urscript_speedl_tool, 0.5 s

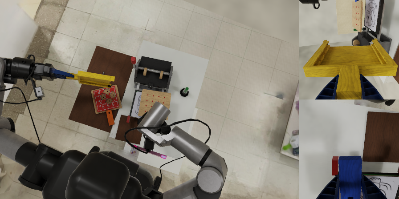R 5 1114 79, -2 100 -2, -99 -1 15, 29. L -340 988 282, 96 25 -10, -25 97 3, 29. Camera 1245, 0 98 18, 100 0 0

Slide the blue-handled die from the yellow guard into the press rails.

speedl(in_tool([-0.014, 0.056, 0.038, 0.02, 0.02, 0.09]), a=5) # right
rq_move(255) # right
speedl(in_tool([-0.001, 0.000, 0.000, 0.01, -0.01, 0.32]), a=5) # left
rq_move(255) # left
